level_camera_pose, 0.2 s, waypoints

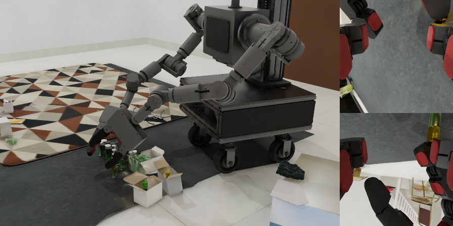R -336 840 1697, -28 53 -80, 96 16 -22, 106. L -331 818 1667, -60 72 36, 58 70 -42, 106. Camera 947, 0 34 94, 100 0 0
R416710674472553420596516478106 L417705667440572536558570458106

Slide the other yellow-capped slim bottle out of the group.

R416710674472553420596516477106 L417705667440572536559569459106
